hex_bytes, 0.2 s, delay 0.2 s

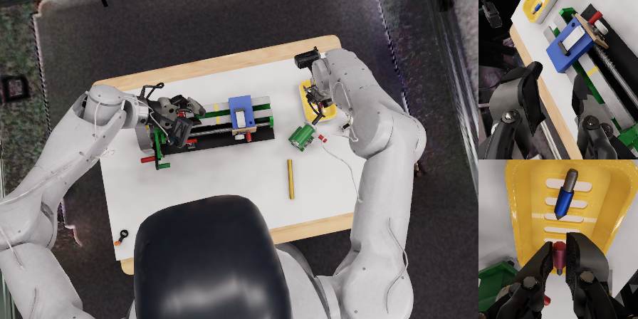R 239 1313 373, -1 100 -1, 95 1 32, 11. L -101 1148 284, 84 53 8, -32 62 -71, 24. Camera 1361, 0 99 15, 100 0 0

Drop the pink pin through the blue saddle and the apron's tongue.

7DD87C76D82F8C87BFFFF800800800800800800CBE
